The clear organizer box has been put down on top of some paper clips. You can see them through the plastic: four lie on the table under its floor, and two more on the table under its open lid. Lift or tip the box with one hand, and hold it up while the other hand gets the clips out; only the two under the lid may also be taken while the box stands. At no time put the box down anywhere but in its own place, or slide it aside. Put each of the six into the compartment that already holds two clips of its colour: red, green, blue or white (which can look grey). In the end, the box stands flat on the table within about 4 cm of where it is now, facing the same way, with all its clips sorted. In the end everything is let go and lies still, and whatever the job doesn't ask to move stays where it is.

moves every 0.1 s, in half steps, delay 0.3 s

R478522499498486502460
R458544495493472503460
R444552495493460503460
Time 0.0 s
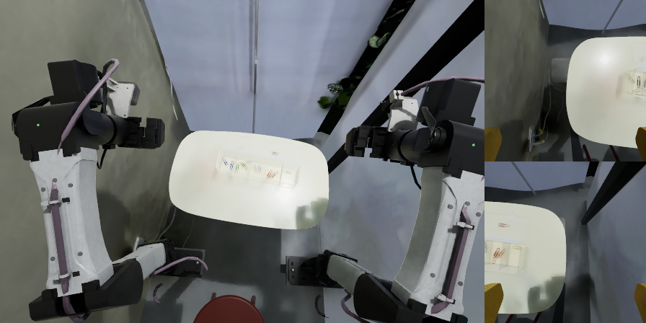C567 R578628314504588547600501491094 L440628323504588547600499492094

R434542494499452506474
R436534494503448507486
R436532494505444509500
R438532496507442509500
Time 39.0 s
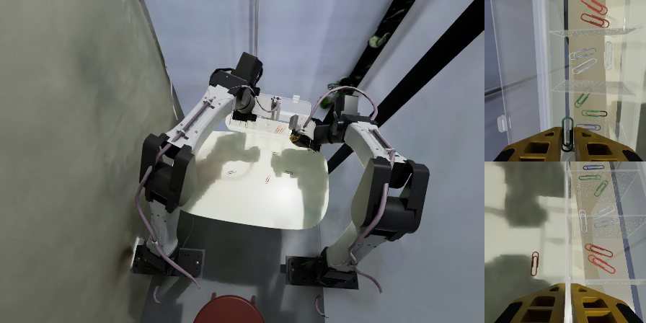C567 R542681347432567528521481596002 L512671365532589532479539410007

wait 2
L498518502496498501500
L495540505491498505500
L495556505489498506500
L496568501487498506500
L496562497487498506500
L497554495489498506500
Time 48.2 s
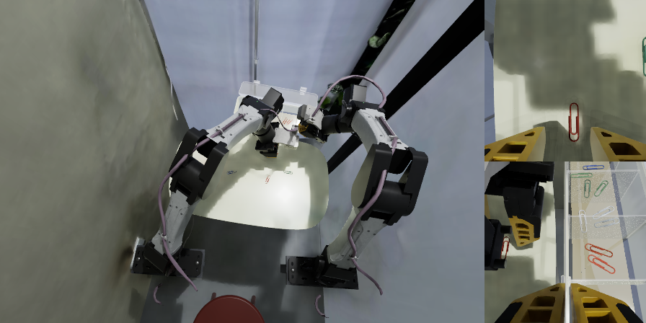C567 R549682356432567528521481596002 L533698343542590491478501402030

L491538482491498507500
L489536482491498507500
L488530484493498507500
L488524484493498505500
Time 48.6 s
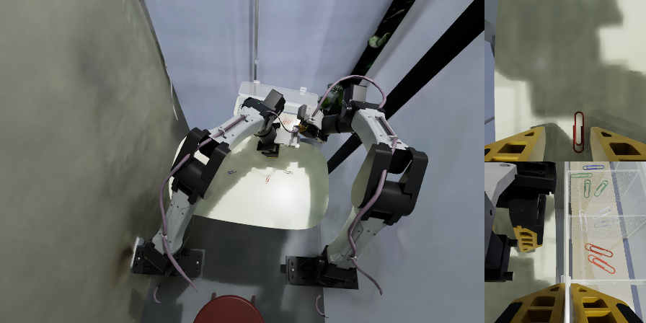C567 R549682356432567528521481596002 L534700343543590492478501402030

L486524486493498505500
L486524486493498507500
L488520488495498505500
L491514491
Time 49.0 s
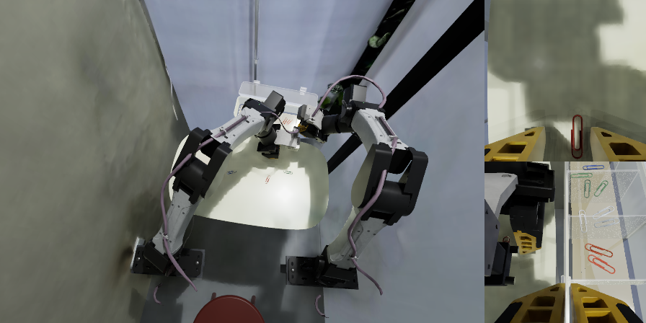C567 R549682356432567528521481596002 L534702343542590491479500402030

L493510495
L493510495
L493510495
L493510495497500504477
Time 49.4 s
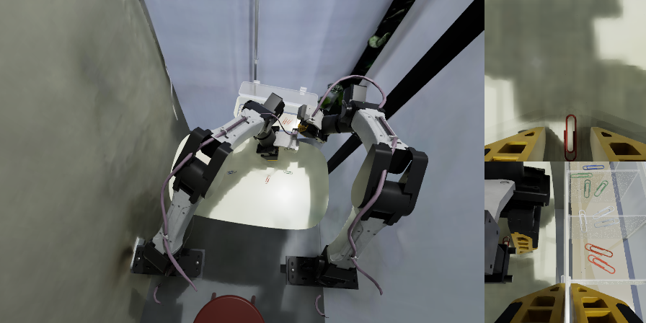C567 R549682356432567528521481596002 L533703342542590490479499402030

L493510495497500504477
L493510493497500504490
L493508493
L493508493
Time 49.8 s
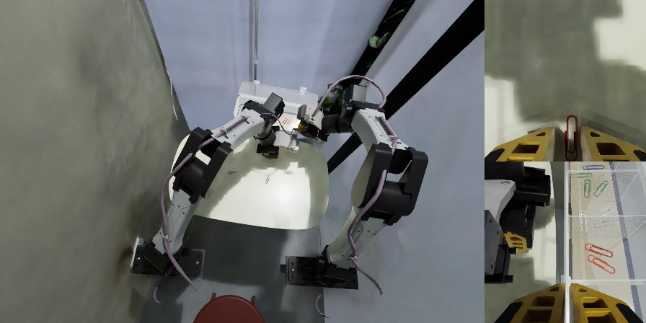C567 R549682356432567528521481596002 L533703342542590490479499402007

L493508495
L493508495497500504507
L495508495
L483492495495488503500
L471476493491478505500
L464466494487464506500
L467456501487454506500
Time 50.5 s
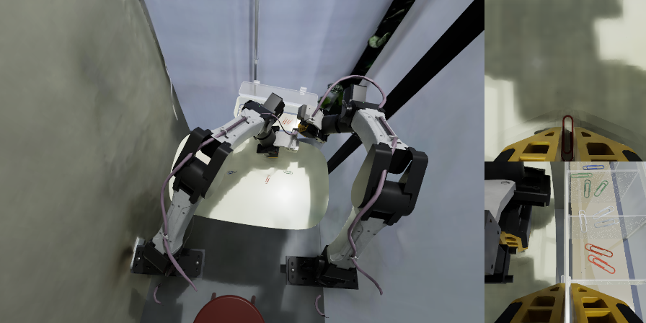C567 R549682356432567528521481596002 L533703342542590490480499402007

L470446511489448504500
L471438518491444503500
L476430523494442501500
L480422525494442499500
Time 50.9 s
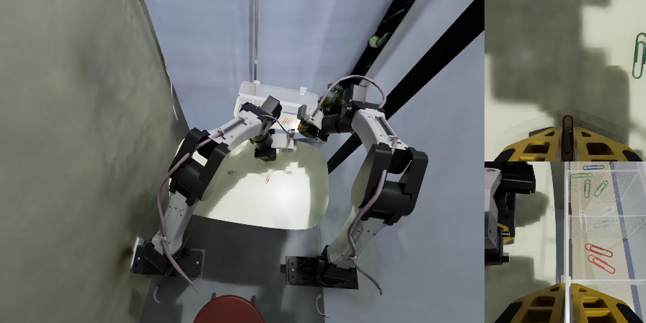C567 R549682356432567528521481596002 L529703337538591487498486401007

L483416528496442497500
L484418526496442497500
L484420526497440495500
L484424524497440495500
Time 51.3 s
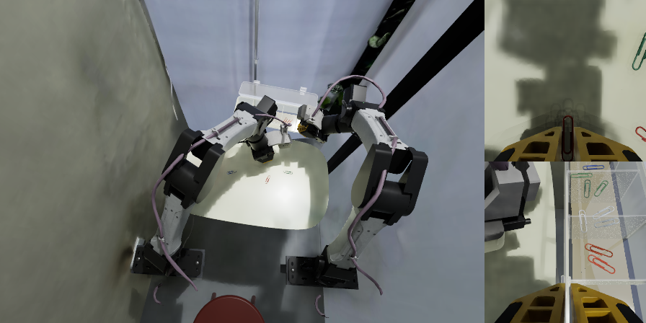C567 R549682356432567528521481596002 L524700337536592488525478406007

L484424524495440495500
L484424524497440495500
L484424524497442495500
L482426522497442495500
